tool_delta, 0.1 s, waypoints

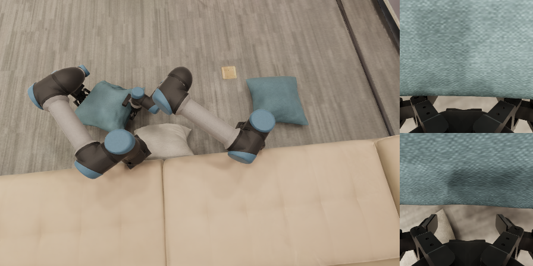R -465 1403 583, -32 94 -10, 31 20 93, 85. L -830 1447 689, 44 84 -32, -30 -20 -93, 85. Camera 1534, 0 95 30, 100 0 0

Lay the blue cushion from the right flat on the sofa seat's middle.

R489501461504499506501 L536484501492503501501
